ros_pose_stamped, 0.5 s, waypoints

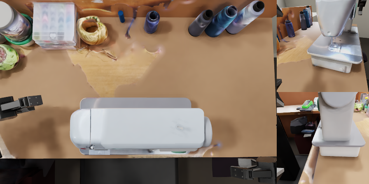R 131 -296 164, -5 82 -57, -1 -57 -82, 107. L 325 257 152, 21 -82 -53, -14 51 -85, 106. Camera 310 0 854, 6 -4 -100, -1 -100 4
right_pose: {position: {x: 0.1312, y: -0.2961, z: 0.1638}, orientation: {x: -0.886, y: -0.009, z: 0.023, w: 0.463}}
right_gripper: {position: 0.1066}
left_pose: {position: {x: 0.3248, y: 0.2572, z: 0.1520}, orientation: {x: -0.112, y: 0.868, z: -0.480, w: 0.056}}
left_gripper: {position: 0.1063}

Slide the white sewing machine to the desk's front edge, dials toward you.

right_pose: {position: {x: 0.1316, y: -0.2960, z: 0.1641}, orientation: {x: -0.886, y: -0.010, z: 0.023, w: 0.463}}
right_gripper: {position: 0.1061}
left_pose: {position: {x: 0.3276, y: 0.2588, z: 0.1531}, orientation: {x: -0.112, y: 0.869, z: -0.478, w: 0.061}}
left_gripper: {position: 0.1066}
